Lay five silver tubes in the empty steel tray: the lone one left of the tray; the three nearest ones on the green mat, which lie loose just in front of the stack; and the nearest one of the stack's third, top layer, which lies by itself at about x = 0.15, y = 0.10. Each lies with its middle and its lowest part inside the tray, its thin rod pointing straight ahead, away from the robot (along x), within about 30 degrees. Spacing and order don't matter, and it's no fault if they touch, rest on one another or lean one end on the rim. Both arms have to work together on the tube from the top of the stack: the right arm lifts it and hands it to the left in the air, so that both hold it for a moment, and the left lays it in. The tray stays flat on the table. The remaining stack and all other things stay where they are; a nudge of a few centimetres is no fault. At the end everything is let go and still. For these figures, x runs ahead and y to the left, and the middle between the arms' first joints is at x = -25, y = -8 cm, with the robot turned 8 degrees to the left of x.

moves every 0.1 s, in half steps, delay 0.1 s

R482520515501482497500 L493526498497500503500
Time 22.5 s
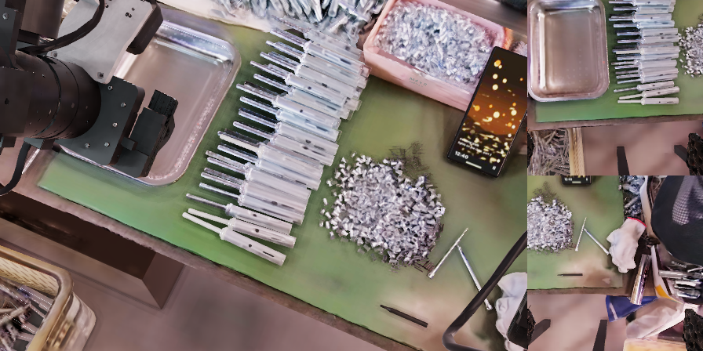C566 R563629277520588543590501457094 L466628323523587543589499454094

R466542530501466497500 L489552498495500504500
R444564555493444498460 L470592518480496514460
R431564577491426499460 L453606539474494521460
R409558600493418498460 L431596571474496522465
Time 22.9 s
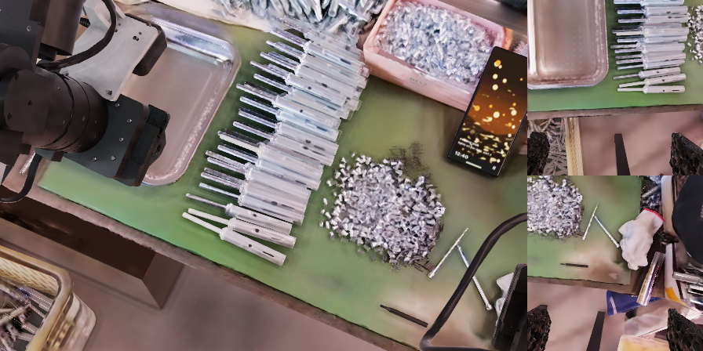C566 R557638280512591540596500472065 L464639323519592534590498456065

R397568613491418499465 L415594585472498523485
R384552625497422499476 L396586582474500521492
R383530632506428500493 L386574573477504519500
R384524633511434502500 L378566563479506519500
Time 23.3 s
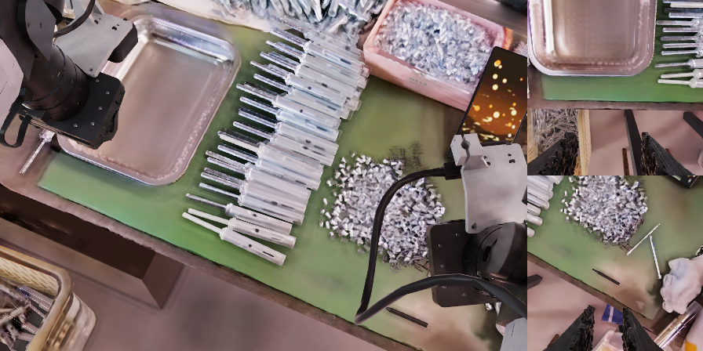C566 R538651299494594533598500518021 L448659336508599514593498462040

R380518637514436503500 L372566557477508517500
R375522634515436505500 L372574546473508519500
R372528631514436508500 L375582536468508518500
R373532629514434510500 L401600514466508517500
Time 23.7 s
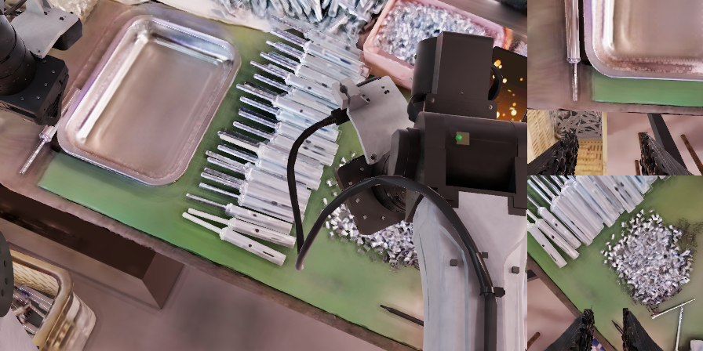C566 R522657317483593532589500545021 L429670345501600503593501464040

R372534625516432509500 L425614494466508513500
R376544607513426512500 L458608484476508509500
R376554585507420514500 L479602484485506506500
R390560582516420515500 L489584487491506504500
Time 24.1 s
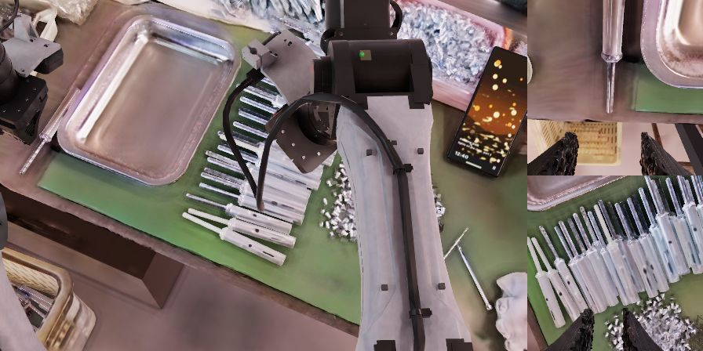C566 R501667339469591528566500575021 L418689345495599489593501462040

R400564580525424516500 L492570495494504502500
R428584542516444513500 L501556497497502497500
R451598518509464512500 L511546494497502493500
R467584502504480509500 L511540489495502493500
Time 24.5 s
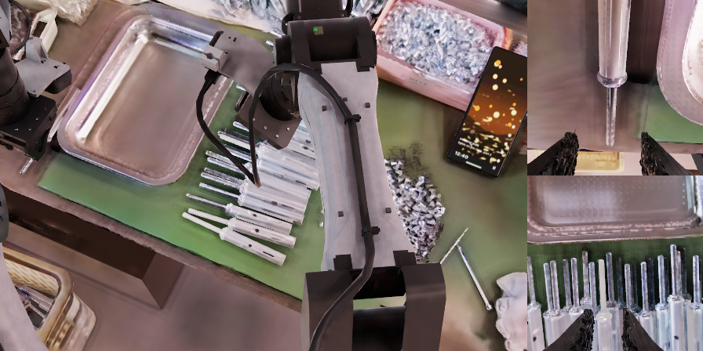C566 R492679348459588523544497590021 L418697346494599490592502462040

R474574499501486508500 L510536486493502494500
R481544507504492505500 L509534484492502495500
R488528509503496501500 L509532484492502495500
R493522503 L508528482491502493500
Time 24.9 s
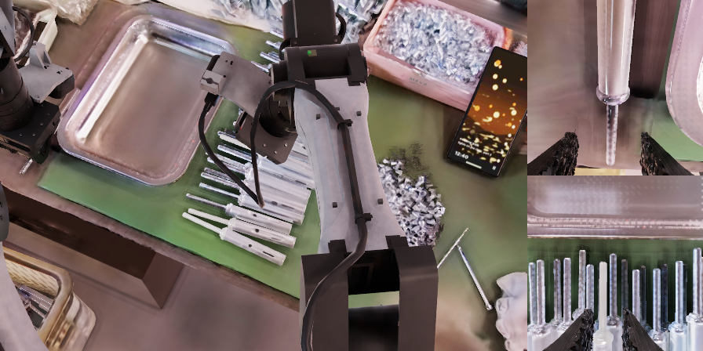C566 R492688348457588523540496591021 L418700346494599492592503462040

R497520499496500501500 L508524482489502493500
R495518493494500500500 L507522480489502493500
R496516489492500501500 L509520479489502493500
R496516489492498501500 L507512485492502495500
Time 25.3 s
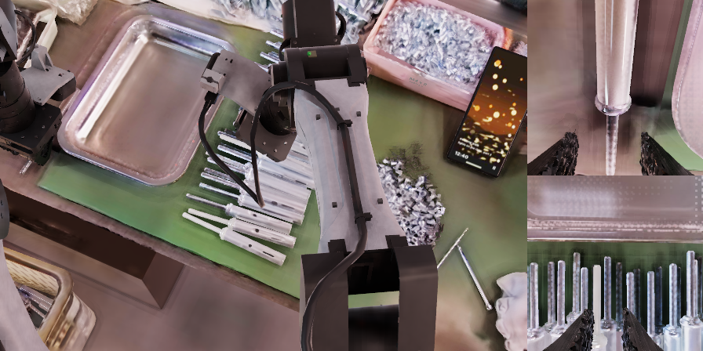C566 R492688349457587524540495591021 L418702347494599492592503462040

R496516489492498501500 L507508489493502494500
R496516489492498501500 L507508489493502494500
R496516489492498501500 L506508487492502495500
R496516489492498501500 L508508486492502495500
R496514489492500501500 L508508486492502495500
R496514491492500501500 L508508486492502495500
R496512491492500501500 L508508486492502495500
R496514491494498500500 L508508486492502495500
R496512491494498500500 L506508487492502495500
R496512491494498500500 L506504487494500496500
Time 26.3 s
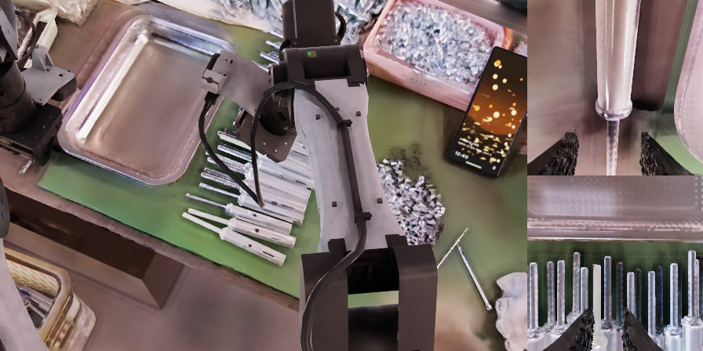C566 R492688349457587524540495591021 L418702347494599492592502461040

R496512491492500501500 L505500490494500496500
R496512491494500500500 L505500490494500496500
R496512491494498500500 L505500490494500496500
R496512491494498500500 L505500490494500496500
R496512489492498501500 L505500490494500496500
R496512489492500501500 L505500490494500496500
R496512491494500500500 L503500490
R496512491494500500500 L503500490
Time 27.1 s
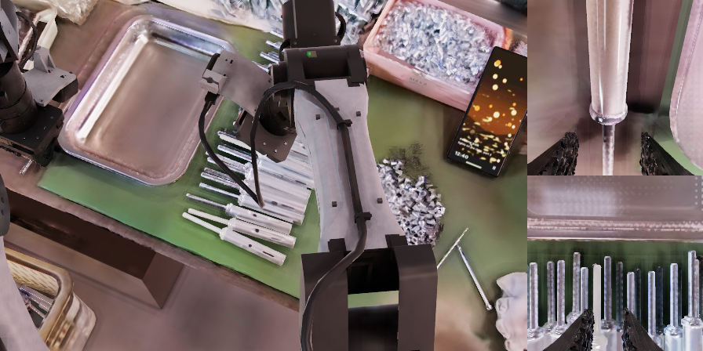C566 R492688349457587524540495591021 L419703347495599491592501461040

R496512491494498500500 L501498491
R496512489492498501500 L499500492
R496512489492498501500 L499498492
R496512491494500500500 L499498492
R495510493494500500500 L499500492
R496510491494498500500 L499500492
R496510491494498500500 L499500492
R496510491494498500500 L499500492
R492514490494498500500 L499500492
R489518487494498500500 L499500492
R485522484493496498500 L500500494
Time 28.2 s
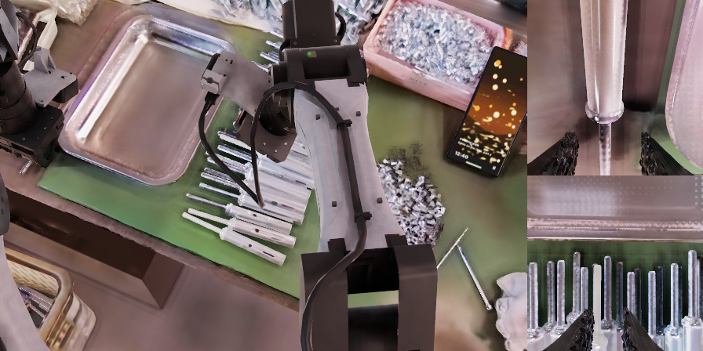C566 R492688349457587524540495591021 L419703346496599490592499461040

R485524482493496498500
R485526484491496499500
R489528487491498499500
R494530489492498501500
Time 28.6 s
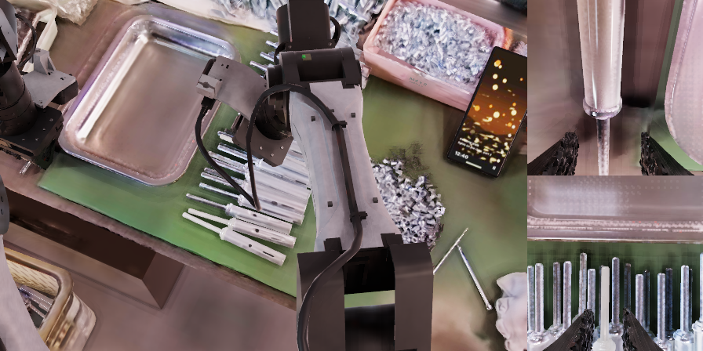C566 R490690348457588522540496592021 L419703346496599489592499461040

R494534489491498499500
R494536489491498499500
R494536489491498499500
R497534493491500499500
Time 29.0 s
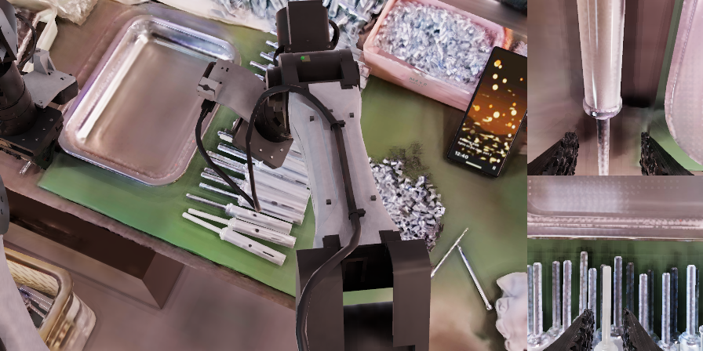C566 R490692348458588520540498592021 L419703346496599489592499461040

R501532497494500500500
R501528497494500500500
R501528497494500500500
R501528497494500500500
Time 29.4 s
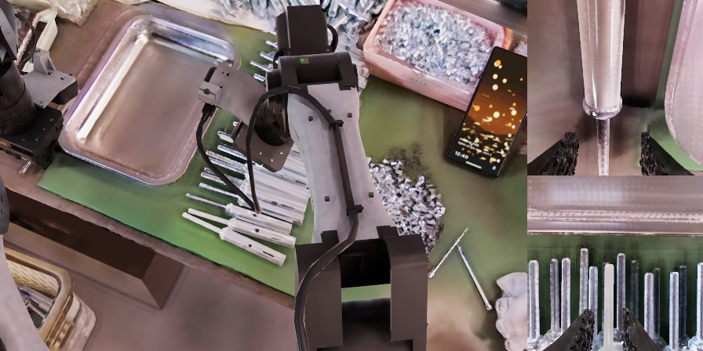C566 R491694347458589519540499592021 L419703346496599489592499461040

R499528498494500500500
R499522498
R499516498
R500510500
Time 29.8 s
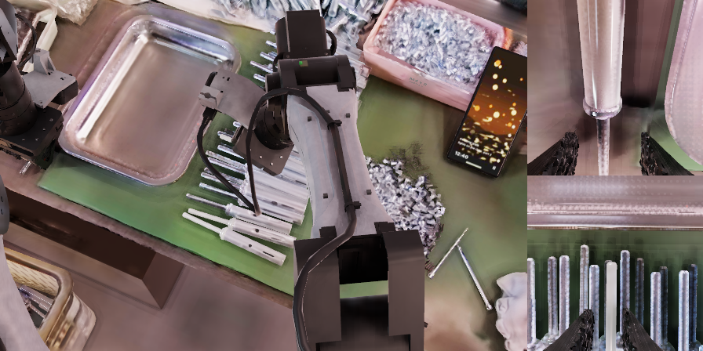C566 R491697347458589517540501592021 L419703346496599489592499461040

R500510500
R500510500
R498510501
R498510501
R498510501
R500510500
R500510500
R500510500
R500510500
R500510500
R500510500
R498508501
R498506501
R498504501
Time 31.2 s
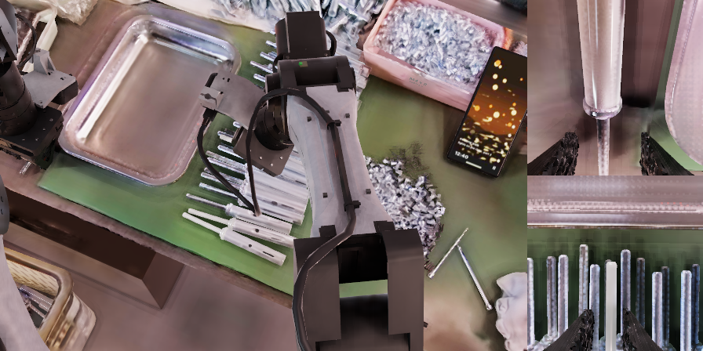C566 R491698347458589517540501592021 L419703346496599489592499461040

R498504501
R498504501
R498504501
R500504500
hold
R500500500
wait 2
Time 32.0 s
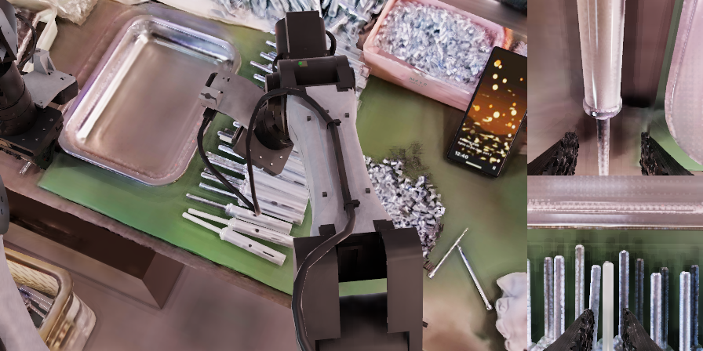C566 R491698347458589517540501592021 L419703346496599489592499461040

hold
hold
R499500498500500500480 L500500500500500500460
R499500498500500500480 L500500500500500500460
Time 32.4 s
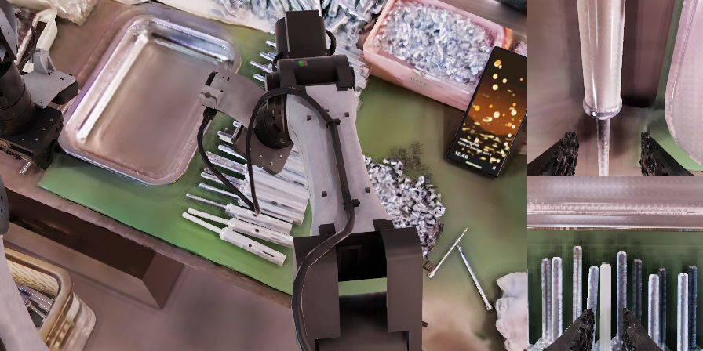C566 R490698348458589517540501592013 L419703346496599489592499461029

R499500498500500500494 L500500500500500500483
hold
hold
hold
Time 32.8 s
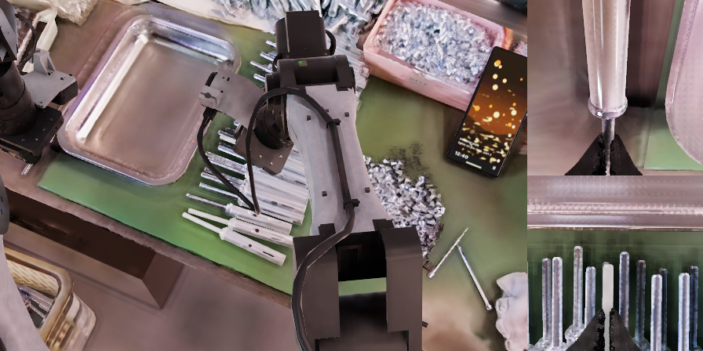C566 R490698347458589517540501592005 L419703345496599489592499461005

R501464497502500499496 L505466502503488497496
R501430497 L510432505506478493496
R501396497 L512404504507478495496
R501372497 L511380511509484496496
R498380488494506507496 L534382523510470498496
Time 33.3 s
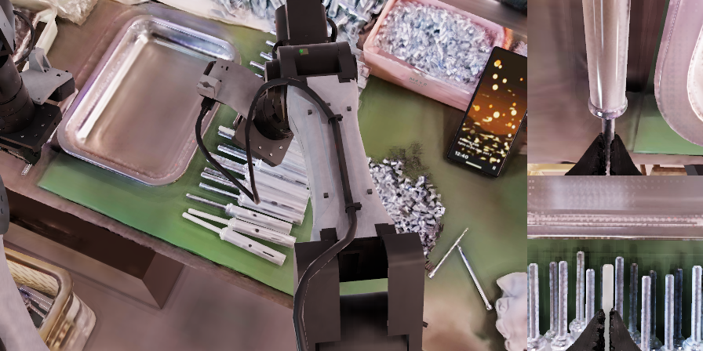C566 R490691349458589518540500592005 L419699344498599485594497467005

R493396477481512511496 L563388530510454498496
R496436474467530519496 L584412535513430500496
R500476466450546527496 L597434536512412498496
R504502460441558535496 L600452539512396498496
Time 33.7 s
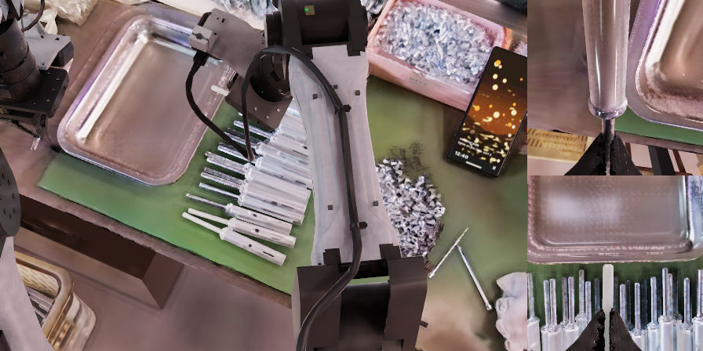C566 R489674351455587521545502589005 L427688349499599487599499487005

R502498471440564540496 L598460551513386500496
R495480487450564544496 L603470564516382496496
R484472504456564548496 L607480573515382494496
R478472504461564551496 L603488570512380493496
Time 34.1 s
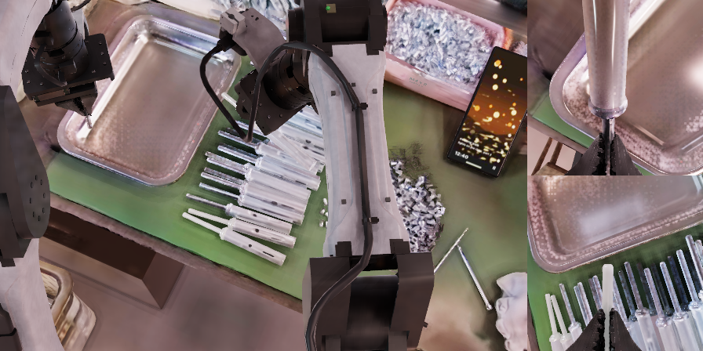C566 R490676348445583513567535565005 L444685356503600492591501542005

R476472505465564554496 L598486568512380491496
R478456508474564557496 L586482564513380489496
R476416526492564559496 L577478567514380486496
R474390540506564562496 L558490553510380488496
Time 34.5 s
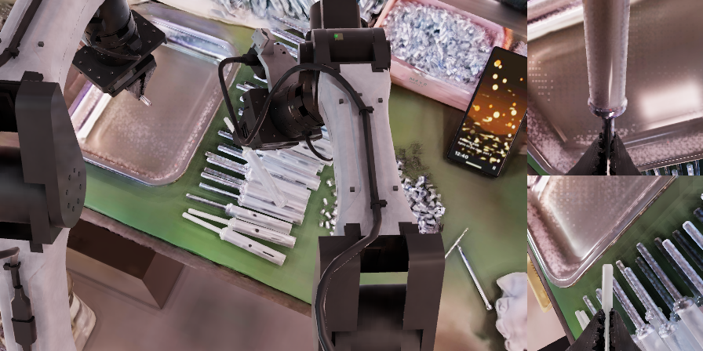C566 R488686344435575508573560531005 L457685362506600495562500579005

R474388544511564562496 L547504540507382489496
R465396539513560563496 L533500530505382485496
R458404537514558565496 L524496529509384484496
R468406546523564562496 L518512530511398485496
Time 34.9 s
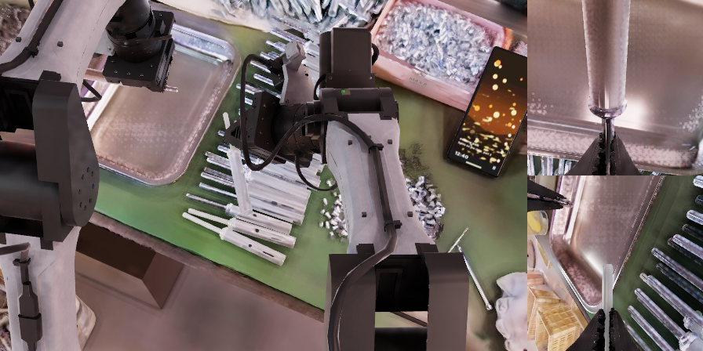C566 R485684344425560528563578501005 L463688363509600498511501599005

R484400559530572557496 L515522533516410485496
R485386561539570558496 L510528537517438489496
R488374560543572558496 L504526544520460490496
R492368552545554547496 L504508550523478493496
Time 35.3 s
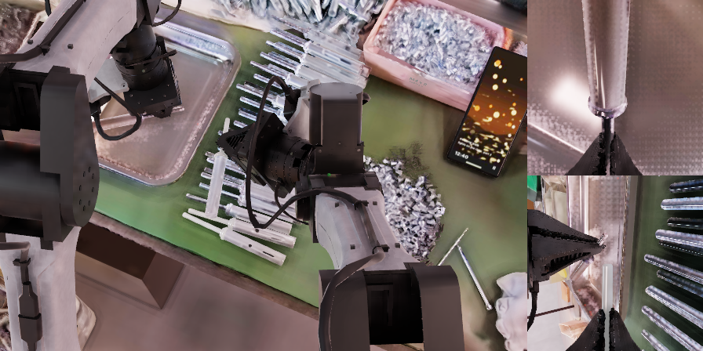C566 R483689346427546551542589481005 L463699361511599496472507596005

R497364544542536533496 L507504540517488494496
R502376540540520521496 L498504535515494499496
R505408530530512512496 L492508529510496503496
R503422518524506508496 L491510521506498504496
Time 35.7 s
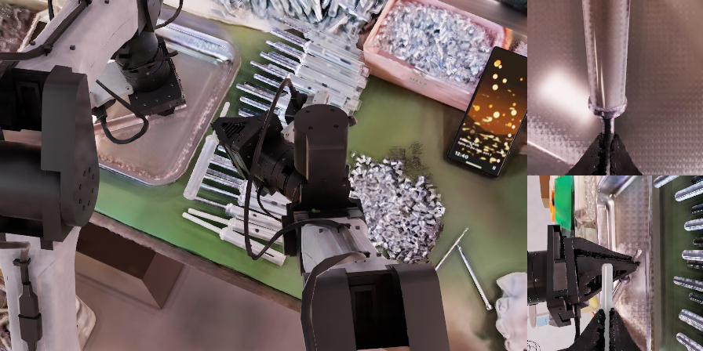C566 R482683351433532566526595481005 L464701363512599500467504594005

R502430512521500505496 L493508515
R502432512521500505496 L493504515505498502496
R500432511521500505496 L493506515
R497432510521500505496 L493506515
R495432510521498505496 L493506515
R497432510521500505496 L493506515
R497432510521500505496 L493506515
R497432510521500505496 L493506515
R497432510520500503496 L493506515
R497432510520500503496 L494504517
R497434510520500503496 L493506515
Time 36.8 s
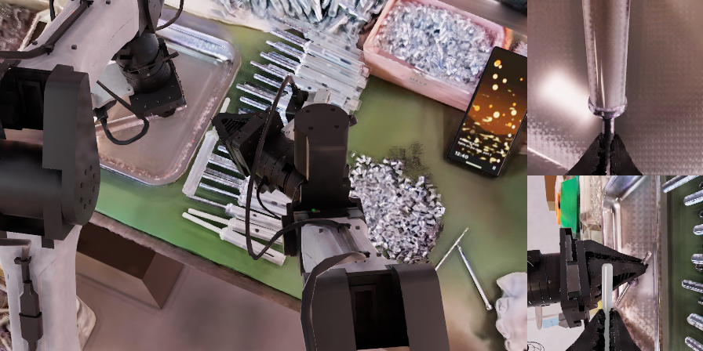C566 R482683351433532567526595481005 L464702363511599499467504594005

R500434511520500503496 L493506515
R500434511520500503496 L493506515
R500434511520500503496 L493506515
R497434510520498503496 L493506515
R497434510520498503496 L493506515
R497436510520498503496 L493506515
R496438508518500504496 L493506515
R496440508518500504496 L493506515
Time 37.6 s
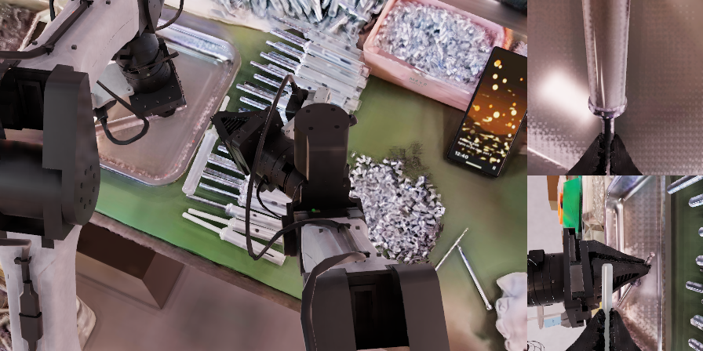C566 R482682351432530567525595482005 L464702363511599499467504594005

R496442508518500502496 L493506515
R498444507516500503496 L493506515
R500446506516500503496 L493506515
R500446506516500503496 L493506515
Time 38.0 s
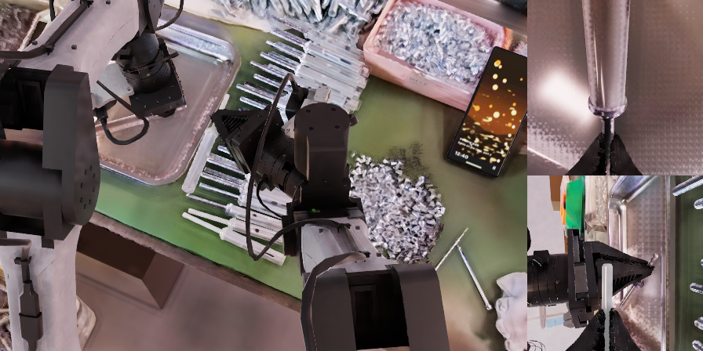C566 R482682351432529567525595483005 L464702363511599499467504594005

R498444507516500503496 L493506515
R498446505515500501496 L493506515
R498446505515500501496 L493506515
R500446506515500501496 L493506515
R500448506515500501496 L493506515
R500448506513500501496 L493506515
R498448507513500501496 L493506515
R498448507513500501496 L493498515503498503524
R500448506515500501496 L493492515503498503524
R500448506515500501496 L480486533503494503517
R500448506513500501496 L470482550503492503500
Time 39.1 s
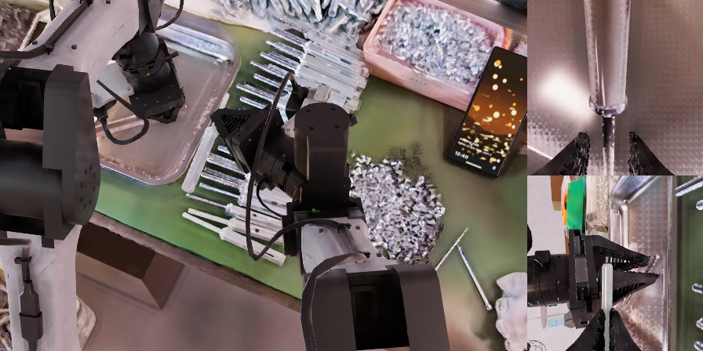C566 R482681351432529567525595484005 L464702364511599499467505594027

R498448505513500501496 L454484566503490503500
R498448505513500501496 L444486566503490503500
R498448505513500501496 L441490554501492504500
R500448506515500501496 L443492541499494503500
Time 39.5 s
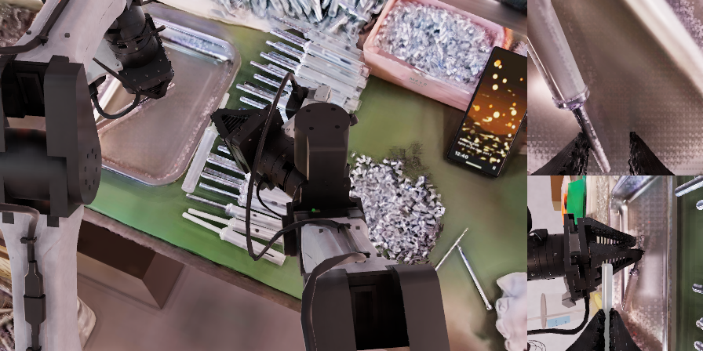C566 R482681351432529568525595484005 L457701375512599502461503592027

R500448506515500501496 L455490528
R500454506513500501496 L462490519
R500464504511500502496 L477490507
R500468504511500500496 L486492503
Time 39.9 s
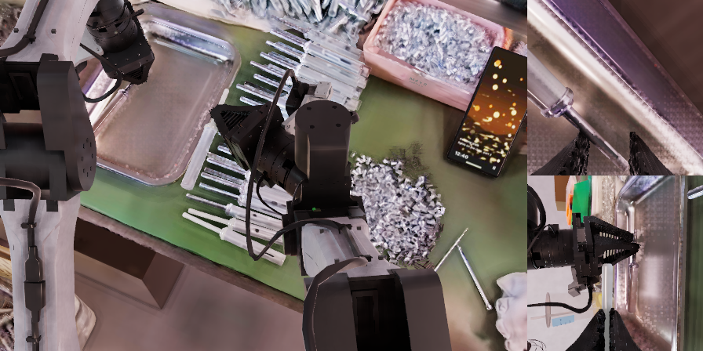C566 R482679351432528568525596485005 L452701379511599501459503591027

R500468504511500500496 L495498504
R500468504511500500496 L500502511503500503500
R500468504509500501496 L500500513
R500468504509500501496 L500498513
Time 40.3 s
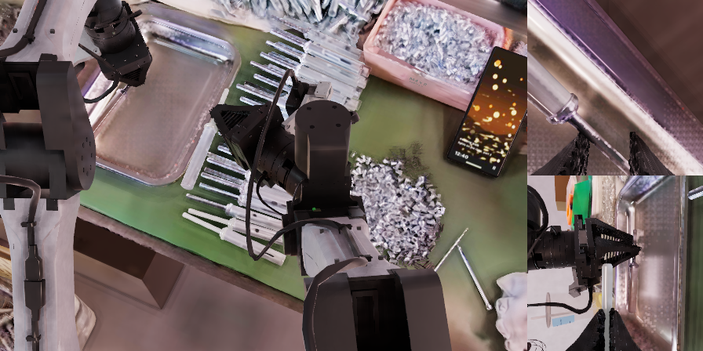C566 R482679351432528568525596485005 L452702378511599500460505591027

R500468504509500501496 L496496512
R500468504509500501496 L494496513
R500468504511500500496 L494496513
R500470504509500501496 L496496512
R500478504509500501496 L496496512
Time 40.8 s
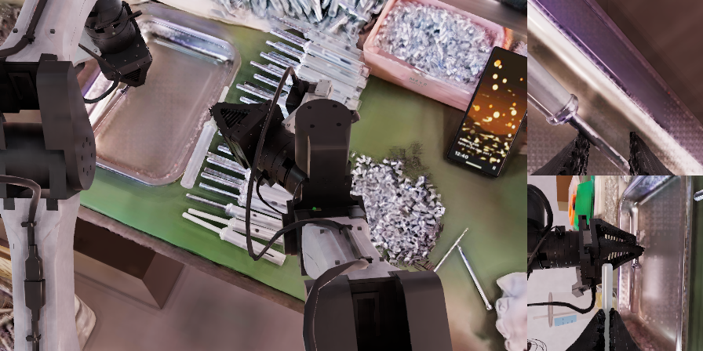C566 R482677352432527568525596487005 L452702378511599500460505591027

R500484504506500500496 L496496512
R500486504 L494496513
R500488504 L494496513
R500488504 L496496512
R500488504 L496496512
R500488504 L496496512
R501488504 L494496513
R501490504 L496496512
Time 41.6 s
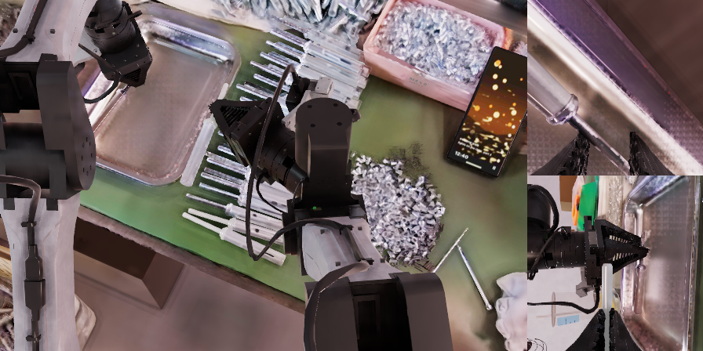C566 R482676352432526569524596488005 L451702378511599500459505591027

R501492502 L496496512
R501494502 L496496512
R500494500 L496496512
R500494500 L496496512
R498494501 L496496512
R501496502 L497496514
